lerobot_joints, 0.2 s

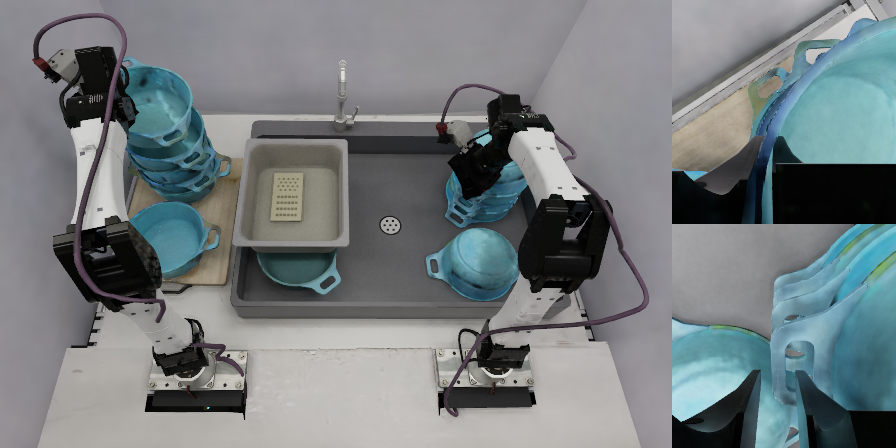R joints -3 103 88 -60 -15 -43, 368 -300 152, 25 26 -93, 73 -68 0, 22. L joints 14 98 103 -45 -26 -29, 429 473 303, 54 59 -59, 80 -58 16, 8. Camera -190 30 975, 50 -2 -87, -1 -100 2
{"right_j1.pos": -2.8, "right_j2.pos": 102.7, "right_j3.pos": 87.6, "right_j4.pos": -59.8, "right_j5.pos": -15.2, "right_j6.pos": -43.1, "right_grip.pos": 23, "left_j1.pos": 14.1, "left_j2.pos": 98.0, "left_j3.pos": 102.9, "left_j4.pos": -44.9, "left_j5.pos": -25.6, "left_j6.pos": -29.1, "left_grip.pos": 9}

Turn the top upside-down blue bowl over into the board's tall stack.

{"right_j1.pos": -2.8, "right_j2.pos": 104.5, "right_j3.pos": 87.3, "right_j4.pos": -59.6, "right_j5.pos": -15.1, "right_j6.pos": -43.1, "right_grip.pos": 23, "left_j1.pos": 15.0, "left_j2.pos": 101.4, "left_j3.pos": 107.9, "left_j4.pos": -52.0, "left_j5.pos": -22.8, "left_j6.pos": -32.3, "left_grip.pos": 0}
